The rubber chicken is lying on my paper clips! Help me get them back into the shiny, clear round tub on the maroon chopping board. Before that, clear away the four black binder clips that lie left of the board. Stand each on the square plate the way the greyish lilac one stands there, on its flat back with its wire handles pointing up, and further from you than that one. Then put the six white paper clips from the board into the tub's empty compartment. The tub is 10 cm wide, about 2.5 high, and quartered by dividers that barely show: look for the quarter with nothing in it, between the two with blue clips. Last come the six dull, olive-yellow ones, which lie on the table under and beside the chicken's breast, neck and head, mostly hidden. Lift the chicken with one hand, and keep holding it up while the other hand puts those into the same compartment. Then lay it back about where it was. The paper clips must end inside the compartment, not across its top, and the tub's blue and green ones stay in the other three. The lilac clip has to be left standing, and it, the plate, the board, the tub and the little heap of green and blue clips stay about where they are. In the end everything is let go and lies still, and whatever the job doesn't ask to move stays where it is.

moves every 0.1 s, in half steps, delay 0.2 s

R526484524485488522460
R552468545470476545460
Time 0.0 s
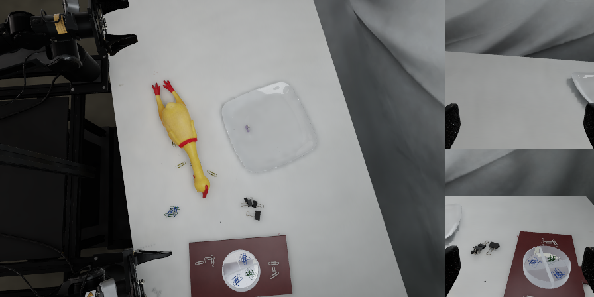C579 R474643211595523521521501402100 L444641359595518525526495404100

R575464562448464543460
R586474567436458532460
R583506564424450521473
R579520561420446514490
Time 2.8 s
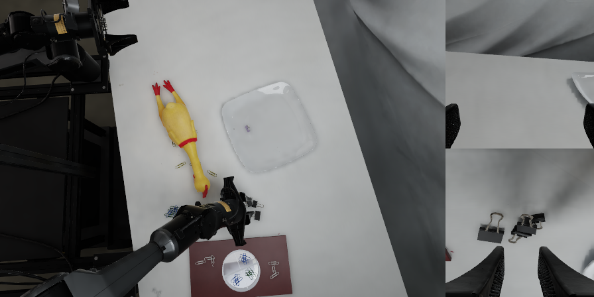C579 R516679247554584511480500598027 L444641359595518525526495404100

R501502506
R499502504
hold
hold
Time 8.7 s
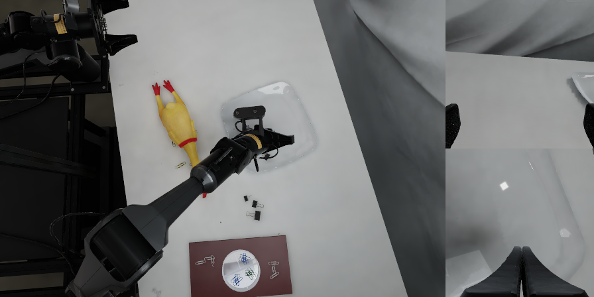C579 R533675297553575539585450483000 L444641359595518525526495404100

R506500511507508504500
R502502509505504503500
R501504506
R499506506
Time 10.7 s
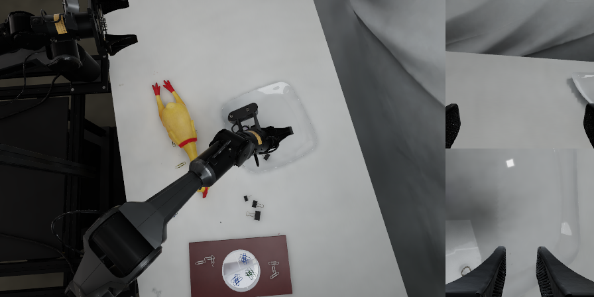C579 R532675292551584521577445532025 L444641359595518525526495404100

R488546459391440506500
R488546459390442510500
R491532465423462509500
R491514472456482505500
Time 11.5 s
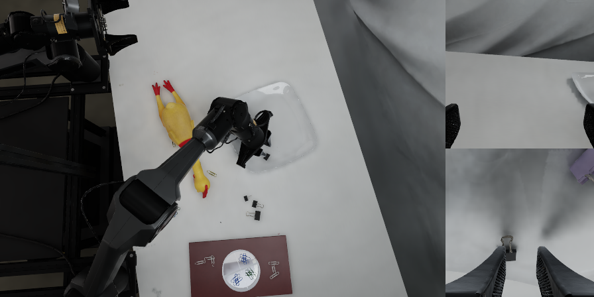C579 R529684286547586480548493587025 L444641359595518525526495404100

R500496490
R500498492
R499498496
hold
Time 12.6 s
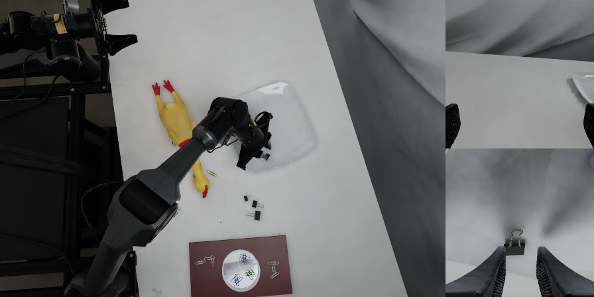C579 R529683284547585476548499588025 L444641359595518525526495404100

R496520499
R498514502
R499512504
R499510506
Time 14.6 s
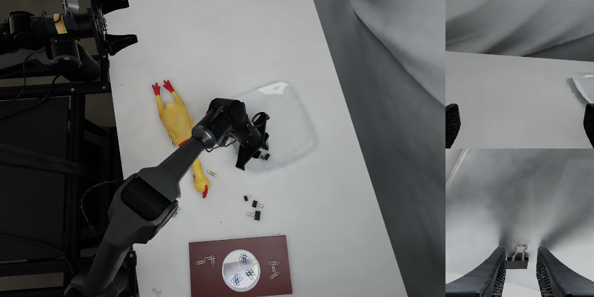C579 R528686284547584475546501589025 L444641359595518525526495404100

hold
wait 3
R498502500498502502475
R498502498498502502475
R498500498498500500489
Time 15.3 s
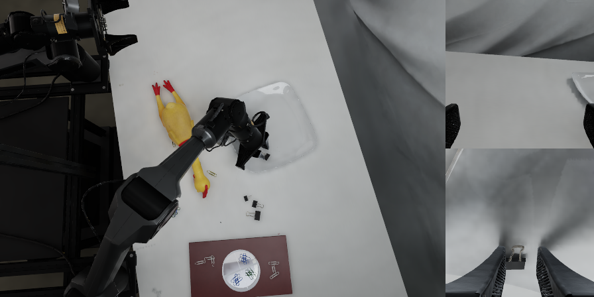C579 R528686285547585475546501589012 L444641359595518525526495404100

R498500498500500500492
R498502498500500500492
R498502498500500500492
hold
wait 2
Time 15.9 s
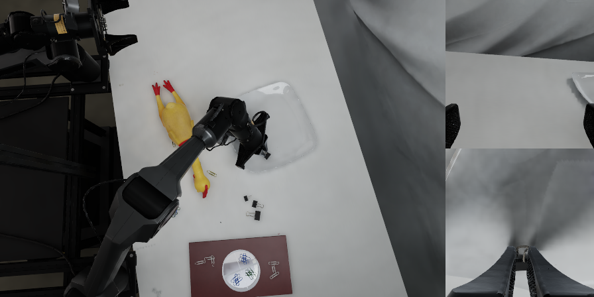C579 R528686285547585475546501589010 L444641359595518525526495404100

hold
R495478495
R490458490
R491460492
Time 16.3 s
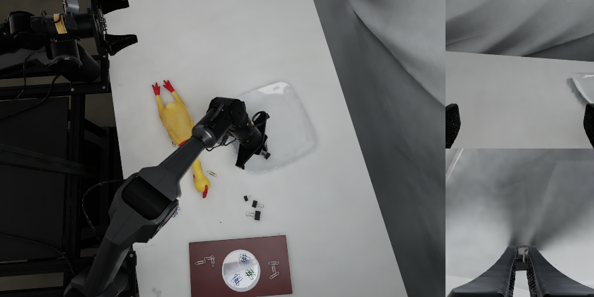C579 R527686285547585475546501589010 L444641359595518525526495404100

R497462495
R504468501
R506472501
R506472501
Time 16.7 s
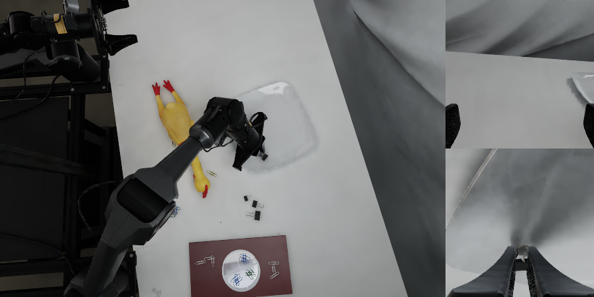C579 R525685284545585474546502589010 L444641359595518525526495404100

R506472501
R506476501
R505482503
R505490503
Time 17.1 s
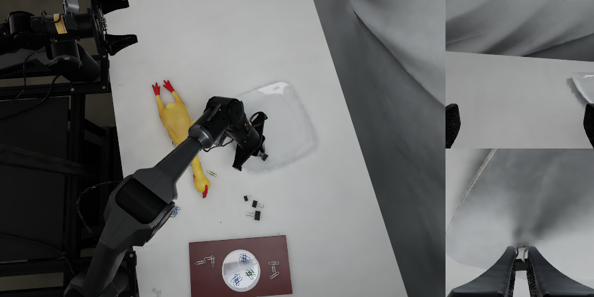C579 R525683283545585474546502589009 L444641359595518525526495404100

R505494503
R504496501
R502498500
R502498498
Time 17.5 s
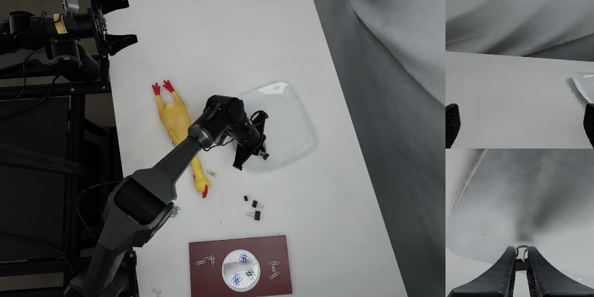C579 R526682284546585475546501589009 L444641359595518525526495404100

hold
R505480503529516486492
R511462508559532471492
R520460520588544467492
R533468529602548472492
R542482533606550483492
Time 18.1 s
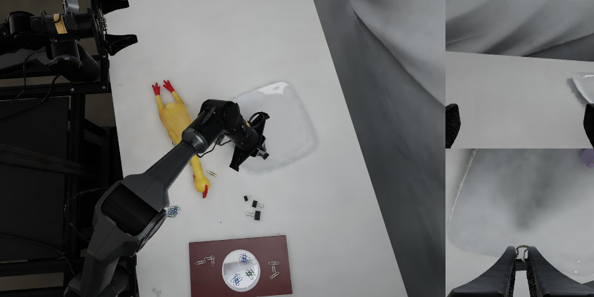C579 R526676285553584488556476580009 L444641359595518525526495404100

R547490538608550491492
R550496543610546502492
R550498545612544511492
R550498545612540521492
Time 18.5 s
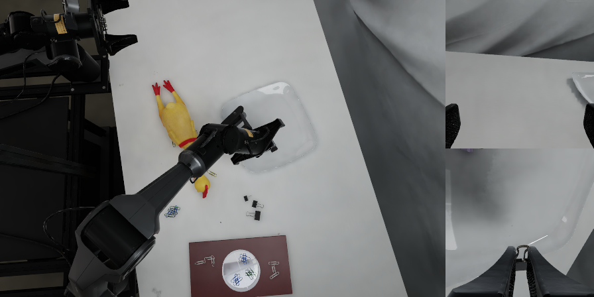C579 R533673290561577518569437535009 L444641359595518525526495404100

R548496544613538527492
R547504542611532537492
R543512541609528545492
R539524541606520550492
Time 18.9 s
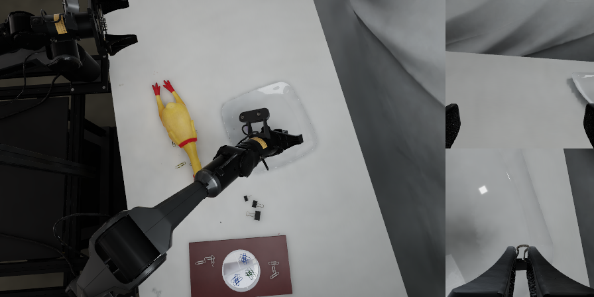C579 R542671297562563547577440480009 L444641359595518525526495404100

R535530540601512553492
R523538529569506534492
R511544517537502518492
R502542509515500507492
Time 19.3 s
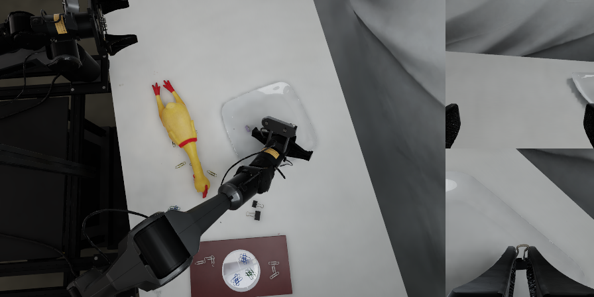C579 R549677301554547569583479449009 L444641359595518525526495404100

R501536506510500502492
R501520506508500502492
R501510506508498502492
R499510504
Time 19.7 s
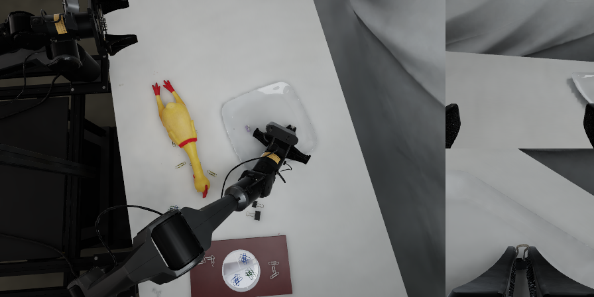C579 R549682302554545571584484448009 L444641359595518525526495404100

R497510504
R498508502
R498508502
R498510500
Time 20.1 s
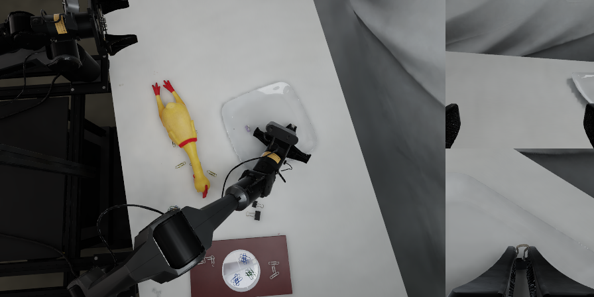C579 R549682303553544572584484448009 L444641359595518525526495404100

R498508500
R498508498
R498508498
R498508498
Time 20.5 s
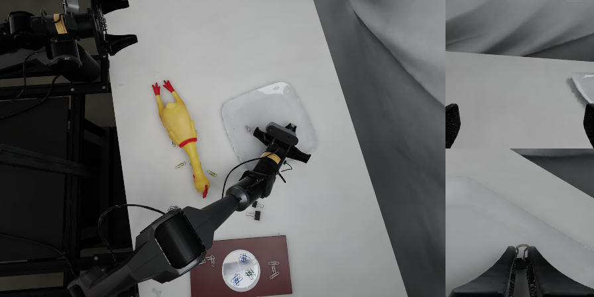C579 R549682303553543573584486448009 L444641359595518525526495404100

R498508498
R498506498
R498506498
R498506498
R498506498
R498506498
R500506498
R498506498
R498504498
R500504498
R500504500
R500504500
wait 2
R500504500498502500517
R500504500498502500517
R500502500498500500513
R501482504
R503476507505500495500
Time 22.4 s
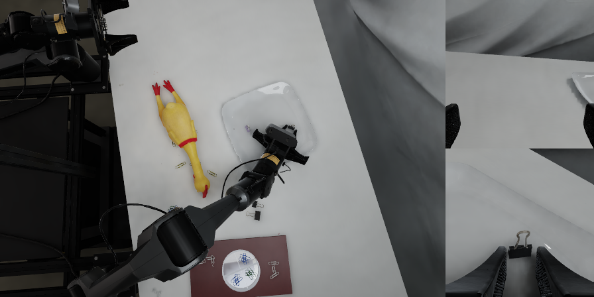C579 R549686302552546572584486447025 L444641359595518525526495404100

R501476506503498495500
R501478504
R495464495
R488454487
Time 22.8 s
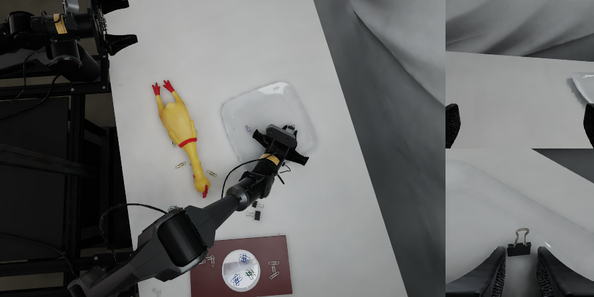C579 R549686302553545572584486447025 L444641359595518525526495404100

R476450467486494487500
R472450449468490477500
R465464423439482461500
R462478405416474450500
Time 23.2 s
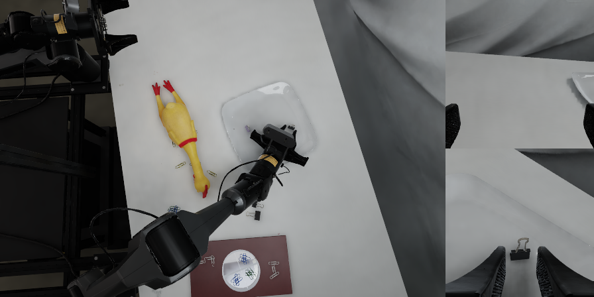C579 R545678298553546571584479450025 L444641359595518525526495404100

R459494392402466449500
R456504387397462453500
R456510385397456456500
R455512383396452460500
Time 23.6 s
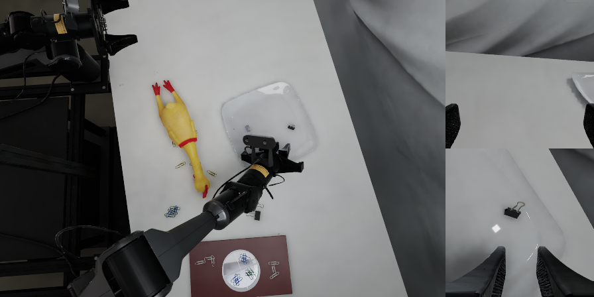C579 R538674283557562554579440486025 L444641359595518525526495404100

R454512385394448468500
R454510385395446473500
R455516391395442483500
R453522399400442492500
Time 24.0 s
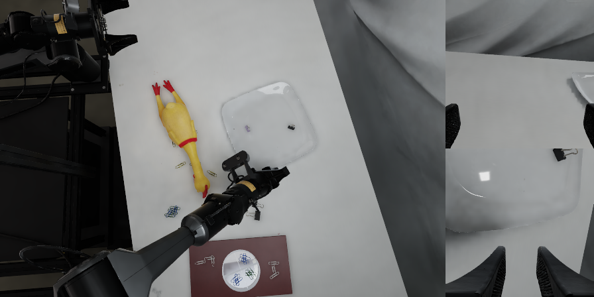C579 R531675264559574531560434544025 L444641359595518525526495404100

R457530410408446500500
R461534419415450505500
R464538425420450510500
R466542428422450513500
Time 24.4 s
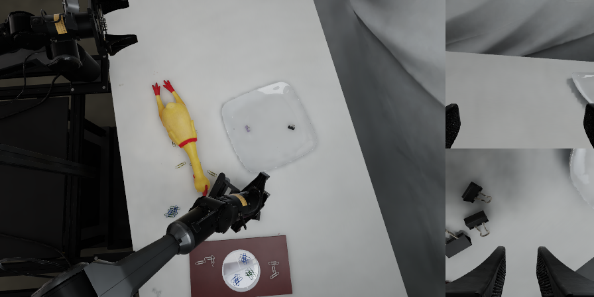C579 R524678249555583508537467587025 L444641359595518525526495404100

R475532450447466512500
R486522471470482508500
R493514486487494505500
R496512491491498502500
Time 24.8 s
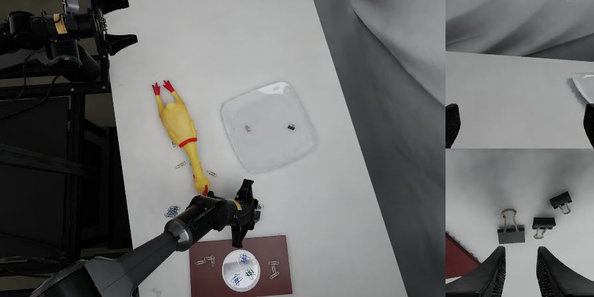C579 R520681242551586494518496598025 L444641359595518525526495404100

R496512491493500503500
R495512493495500503500
R495508493
R497506495
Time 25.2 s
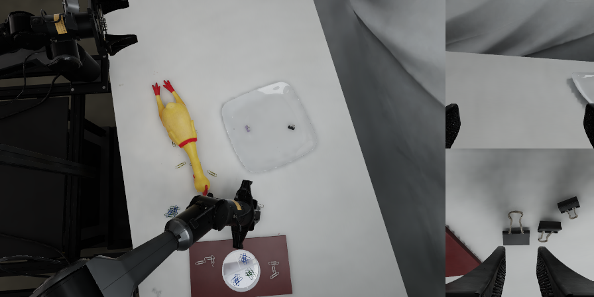C579 R520682241550586493517498599025 L444641359595518525526495404100

R497504495
hold
hold
hold
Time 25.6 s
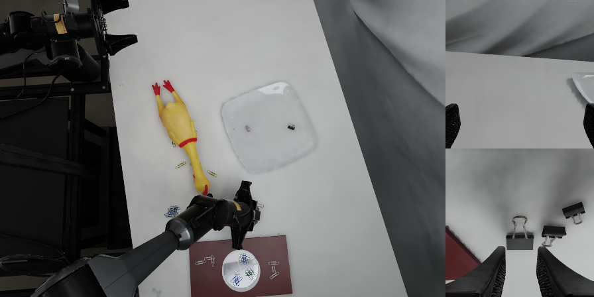C579 R520683241550586492517499599025 L444641359595518525526495404100

hold
R494508501
R487518502
R485524503
R486526507
R494524511
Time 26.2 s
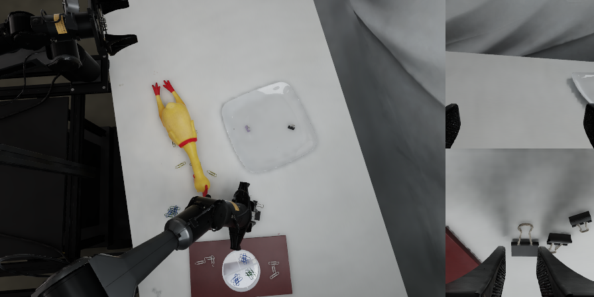C579 R518685239549586490517501598025 L444641359595518525526495404100

R498522512
R500514512
R498510510
R498506510
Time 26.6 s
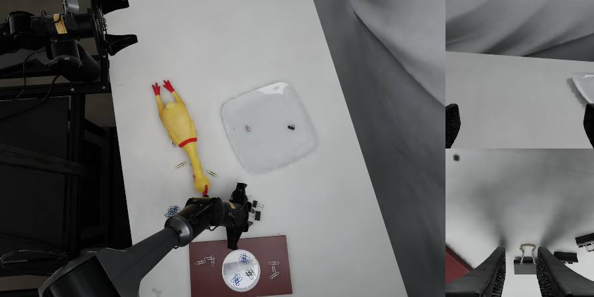C579 R517688239550586490518501598025 L444641359595518525526495404100

R496506509
R496506509
R496506509
R496506507
R496506507
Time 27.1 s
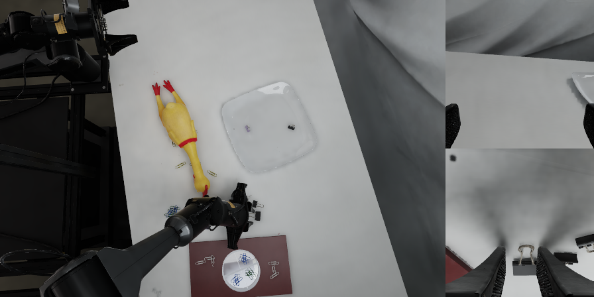C579 R517688239550586490518501598025 L444641359595518525526495404100

R496506507
R497506505
R497504505
R497504505502498502475
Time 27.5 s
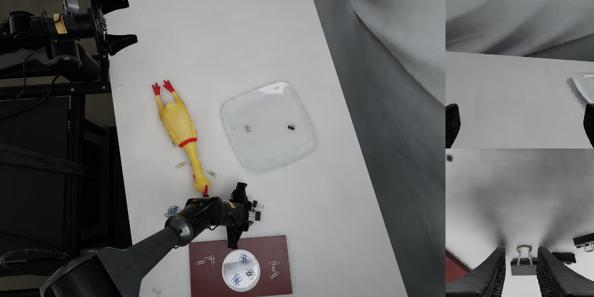C579 R517688240550586491518500598025 L444641359595518525526495404100

R497504505500498502475
R497504504500498502489
R497504504500498500490
R498504502500500500490
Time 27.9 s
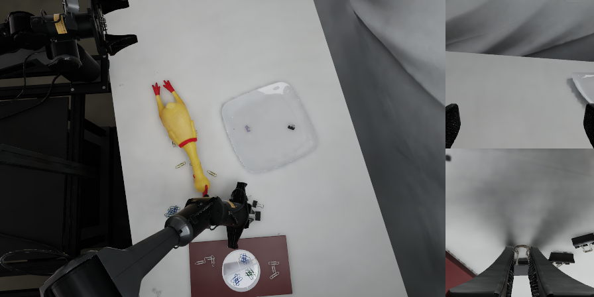C579 R517688240551586491517500599012 L444641359595518525526495404100

R498504502
R498504502
R498504502
R498504502
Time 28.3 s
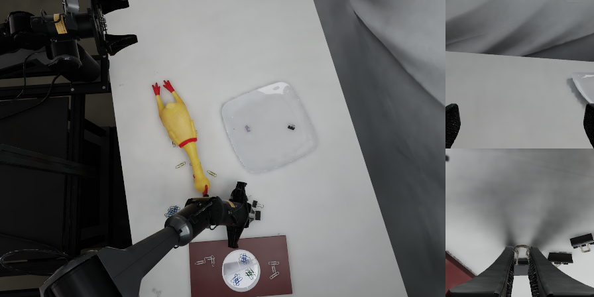C579 R517688240551586491517500599012 L444641359595518525526495404100

R498504500
R498504502
R498504502
R498504500
R498474502506506499490
R499446504513510497490
R504408511544532486490
R514374513568554475490
R525378540593570476490
R535394560603574484490
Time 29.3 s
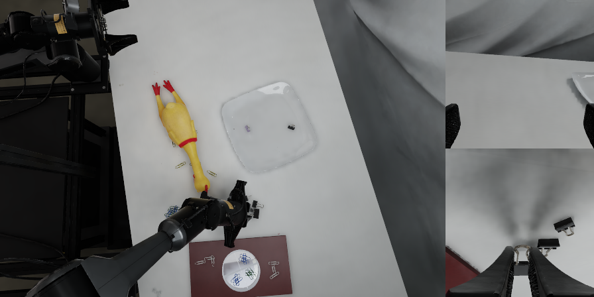C579 R516679244553585501528481594012 L444641359595518525526495404100

R547428597608572500490
R558448626610568510490
R567458644611566518490
R565466652612564529490
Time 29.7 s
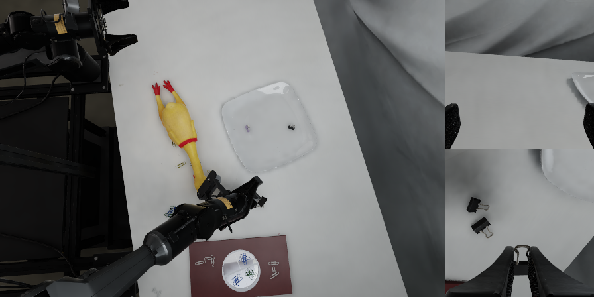C579 R522669258560576524559438552012 L444641359595518525526495404100

R563466654611558537490
R563464652612554543490
R560460637601546543490
R547462601576532536490
